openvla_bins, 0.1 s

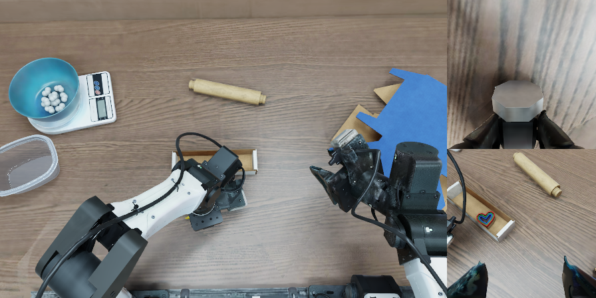R 193 27 718, -54 -35 76, 75 -62 24, 49. L -48 149 888, 0 38 93, 31 88 -36, 23. Camera 900, -1 -36 -93

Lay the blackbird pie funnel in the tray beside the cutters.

128 128 128 128 128 128 137 128 128 128 128 128 128 35
